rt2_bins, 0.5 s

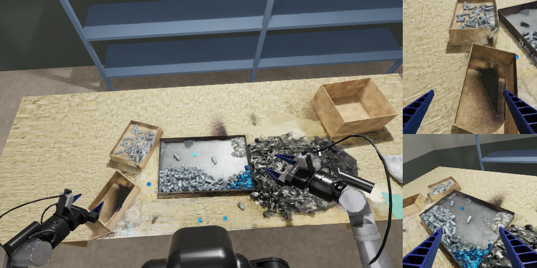R 393 -308 243, 66 70 -27, 66 -71 -24, 83. L 335 414 133, 74 -32 -59, -38 -93 2, 103. Camera 62 -37 1105, 48 -1 -88, -7 -100 -2

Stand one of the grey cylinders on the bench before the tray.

0 150 179 109 137 140 150 78 128 128 128 128 128 128 0
